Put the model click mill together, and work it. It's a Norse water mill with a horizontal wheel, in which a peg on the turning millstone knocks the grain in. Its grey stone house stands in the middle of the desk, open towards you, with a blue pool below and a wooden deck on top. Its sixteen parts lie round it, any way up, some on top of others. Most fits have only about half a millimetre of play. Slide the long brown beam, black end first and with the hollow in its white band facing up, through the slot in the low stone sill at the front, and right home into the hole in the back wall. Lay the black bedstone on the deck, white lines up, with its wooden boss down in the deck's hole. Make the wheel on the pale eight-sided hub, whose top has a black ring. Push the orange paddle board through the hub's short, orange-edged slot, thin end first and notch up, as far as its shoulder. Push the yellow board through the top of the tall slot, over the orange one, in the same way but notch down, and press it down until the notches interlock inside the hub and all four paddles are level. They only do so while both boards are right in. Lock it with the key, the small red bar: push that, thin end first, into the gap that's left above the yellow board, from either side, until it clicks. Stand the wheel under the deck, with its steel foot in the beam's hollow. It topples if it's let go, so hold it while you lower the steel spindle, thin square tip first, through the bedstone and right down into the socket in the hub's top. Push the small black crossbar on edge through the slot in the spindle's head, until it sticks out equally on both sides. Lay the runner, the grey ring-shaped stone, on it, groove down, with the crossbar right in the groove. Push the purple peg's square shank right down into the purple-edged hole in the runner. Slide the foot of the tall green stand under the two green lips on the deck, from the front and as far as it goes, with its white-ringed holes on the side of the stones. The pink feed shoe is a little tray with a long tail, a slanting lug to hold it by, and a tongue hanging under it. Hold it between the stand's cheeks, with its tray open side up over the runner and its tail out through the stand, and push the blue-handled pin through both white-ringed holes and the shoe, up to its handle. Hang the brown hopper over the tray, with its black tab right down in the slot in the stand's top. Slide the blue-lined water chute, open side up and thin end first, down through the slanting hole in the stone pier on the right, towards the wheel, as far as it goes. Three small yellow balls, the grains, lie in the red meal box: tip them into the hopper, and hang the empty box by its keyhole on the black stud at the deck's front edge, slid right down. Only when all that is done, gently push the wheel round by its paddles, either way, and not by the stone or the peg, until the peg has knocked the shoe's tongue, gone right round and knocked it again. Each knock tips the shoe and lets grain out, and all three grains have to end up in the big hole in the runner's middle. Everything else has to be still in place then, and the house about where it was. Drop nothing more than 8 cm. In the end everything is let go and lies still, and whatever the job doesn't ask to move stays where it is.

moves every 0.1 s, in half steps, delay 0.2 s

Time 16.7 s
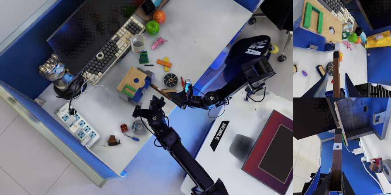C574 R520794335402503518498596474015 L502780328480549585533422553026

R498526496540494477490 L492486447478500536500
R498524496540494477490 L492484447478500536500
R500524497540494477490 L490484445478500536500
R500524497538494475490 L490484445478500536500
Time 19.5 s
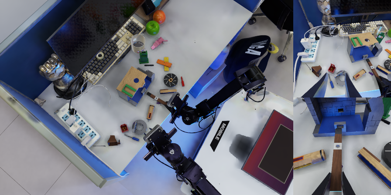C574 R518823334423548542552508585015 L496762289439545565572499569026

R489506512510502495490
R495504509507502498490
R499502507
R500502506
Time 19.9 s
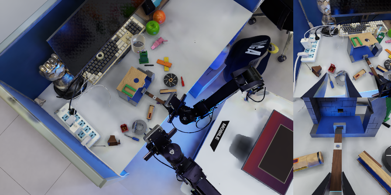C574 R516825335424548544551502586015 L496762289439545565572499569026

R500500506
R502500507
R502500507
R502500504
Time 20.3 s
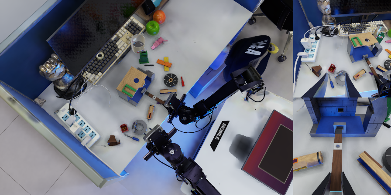C574 R516825335424548544551502586015 L496762289439545565572499569026

hold
hold
hold
hold
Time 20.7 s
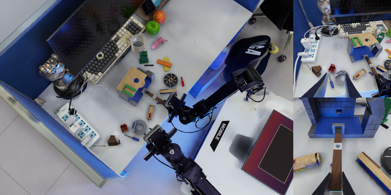C574 R516825336425547545552501585015 L496762289439545565572499569026

R499502501
R497504503503500500490
R492502503
R489498503
R489496503
R489496503499498501490
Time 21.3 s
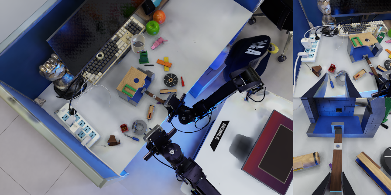C574 R516826337425547546552499585015 L496762289439545565572499569026

R490494505497500503490
R489492506
R489496506
R486500506500498500490
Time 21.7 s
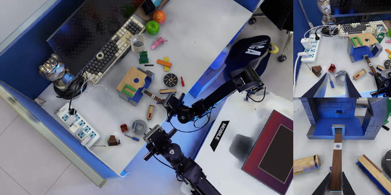C574 R515825337424547546552500586015 L496762289439545565572499569026

R489500503
R493498502
R497498503
R499500501
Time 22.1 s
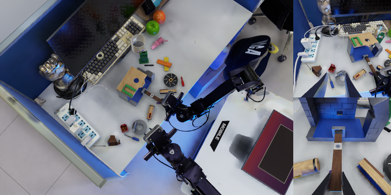C574 R513825338424547545551500586015 L496762289439545565572499569026

R493500505
R488500508
R475498513
R465498517
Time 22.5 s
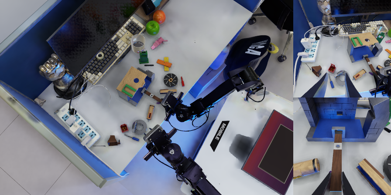C574 R513825338424547545551499586015 L496762289439545565572499569026

R458498519
R447496525
R459494522
R463494523
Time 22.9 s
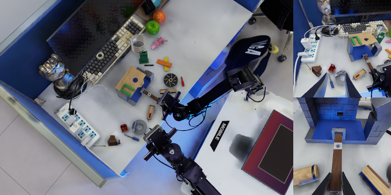C574 R508826340425547546551498586015 L496762289439545565572499569026

R464494524
R460494526
R470494521
R474492520
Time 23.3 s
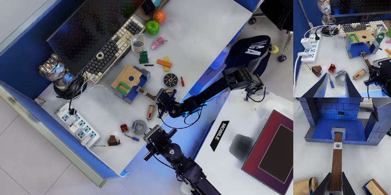C574 R504826342425548545551498586015 L496762289439545565572499569026

R475494518
R473494521
R471494523
R471492523
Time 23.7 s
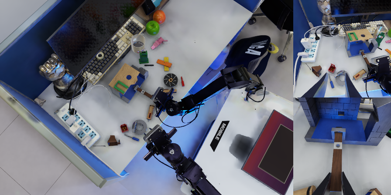C574 R501826343425548545550498586015 L496762289439545565572499569026

R473494524
R478494521
R484494518
R487494515
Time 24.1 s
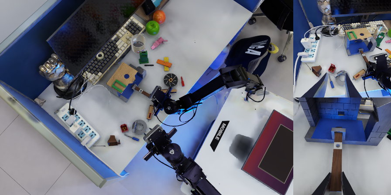C574 R498826345424548545550498587015 L496762289439545565572499569026

R487494515
R487494515
R487494515
R487494515
R487494515
R487494515
R487494515
R487494515
R487494515
R487494515
R490490502494508500490
R494486489490516499490
R493488496493512499490
R496492510499508501490
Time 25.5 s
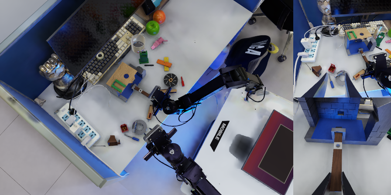C574 R498826345426549546552499585015 L496762289439545565572499569026

R494494513
R492494515
R491494513
R489494512
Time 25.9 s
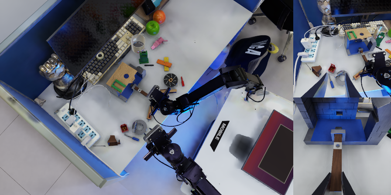C574 R497825345428551547555500584015 L496762289439545565572499569026

R488494511
R488492511
R489492509
R489494509
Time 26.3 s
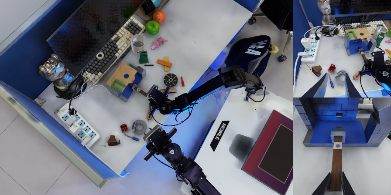C574 R495825346428551547555500584015 L496762289439545565572499569026

R489492509
R488492511
R488494511
R488492511
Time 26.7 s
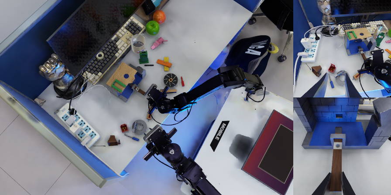C574 R494825347428551547555500583015 L496762289439545565572499569026

R489492509
R489492509
R489494509
R486494509
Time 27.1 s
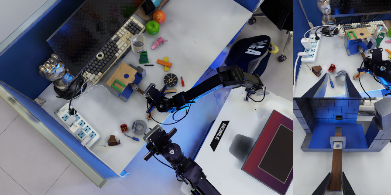C574 R492825348428551547555500583015 L496762289439545565572499569026

R486492509
R489492509
R489494509
R488494508
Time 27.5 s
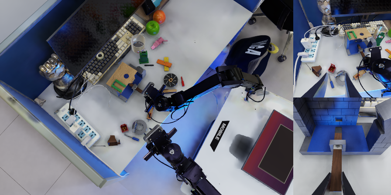C574 R490825349428551548555500583015 L496762289439545565572499569026

R489492509
R489492509
R486492509
R486494509
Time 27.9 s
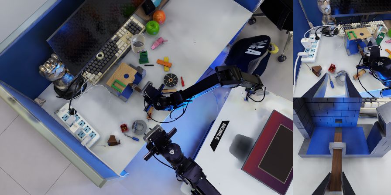C574 R489825350428551548555500583015 L496762289439545565572499569026

R489494509
R489494509
R488492508
R488492508
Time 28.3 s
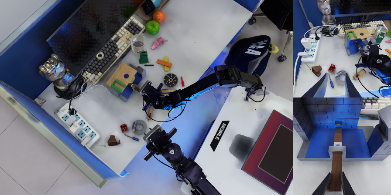C574 R487825351428551548555500583015 L496762289439545565572499569026

R489494509
R489494509
R486492509
R484492512
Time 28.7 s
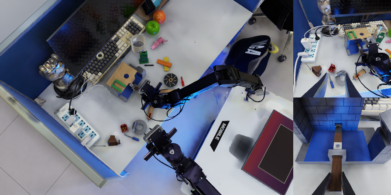C574 R485825352428551548555500583015 L496762289439545565572499569026

R486494509
R492494506
R496494504
R497492503
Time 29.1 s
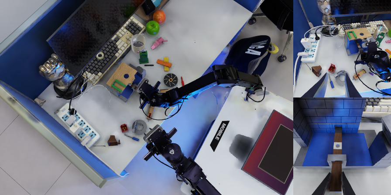C574 R484825353428551548555500583015 L496762289439545565572499569026

R496494502
R499496499500500500490
R501500493499498499490
R501502493
R501502496
hold
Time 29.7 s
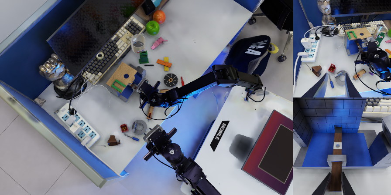C574 R483825353428551548555500583015 L496762289439545565572499569026

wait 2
R497500503500500497490
R496502507500498494490
R493502507
R492502506
R490498508500500500490
R489496509500502503490
